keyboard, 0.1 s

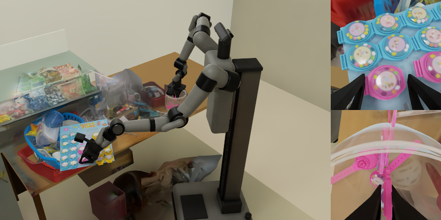R 73 1229 1940, 0 100 1, -87 0 49, 10. L -397 1155 1279, -71 71 5, 7 0 100, 55. Camera 1322, 0 56 83, 100 0 0

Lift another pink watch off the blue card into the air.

R> d3 f8 x10
